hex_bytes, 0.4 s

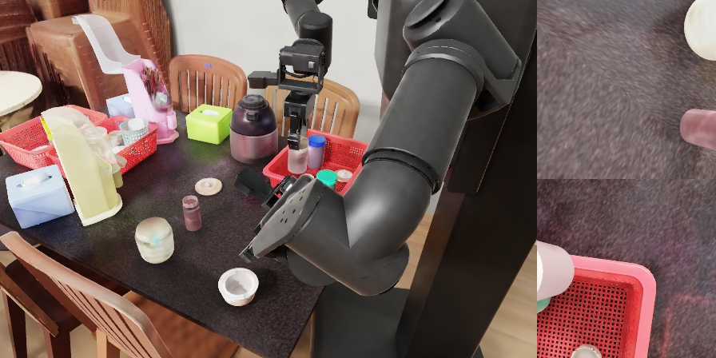R 74 479 855, 0 100 1, 35 -1 93, 51. L -34 638 642, -47 85 23, 46 1 89, 89. Camera 700, 0 57 82, 100 0 0

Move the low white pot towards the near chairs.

6819C27578017EA623A357E06B57B97F66307FE1A2
